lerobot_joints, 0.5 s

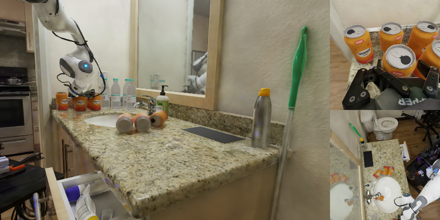R joints -28 30 33 -118 94 153 41, 673 123 80, 54 65 -54, 76 -65 -2, 80. Camera -294 -838 211, 92 38 -15, 38 -92 3
{"j1.pos": -27.5, "j2.pos": 30.3, "j3.pos": 32.6, "j4.pos": -117.5, "j5.pos": 94.5, "j6.pos": 152.8, "j7.pos": 40.8, "grip.pos": 95}

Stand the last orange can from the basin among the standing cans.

{"j1.pos": -33.5, "j2.pos": 13.6, "j3.pos": 32.6, "j4.pos": -127.0, "j5.pos": 87.6, "j6.pos": 143.9, "j7.pos": 52.4, "grip.pos": 96}
